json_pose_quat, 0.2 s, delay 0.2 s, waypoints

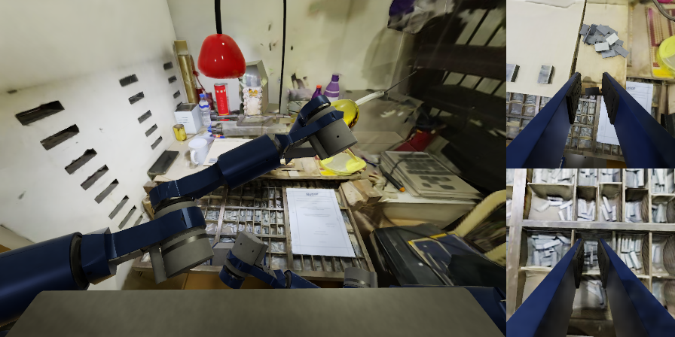R 407 45 -124, 59 0 -81, -1 -100 -1, 16. L 578 -100 136, 56 4 -83, 6 -100 0, 25. Base. Head 0 42. Camera 113 -2 513, 75 0 -66, 0 -100 -1
{"right": {"position": [0.407, 0.045, -0.124], "rotation": [0.002, -0.950, 0.007, -0.312], "gripper": 0.016}, "left": {"position": [0.578, -0.100, 0.136], "rotation": [0.010, -0.956, -0.029, -0.291], "gripper": 0.025}, "base": [0.000, 0.000, 0.000], "head": [0.000, 0.731]}

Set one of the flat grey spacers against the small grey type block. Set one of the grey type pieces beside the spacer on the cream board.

{"right": {"position": [0.407, 0.044, -0.125]}, "left": {"position": [0.578, -0.101, 0.134], "rotation": [0.010, -0.957, -0.022, -0.289]}}
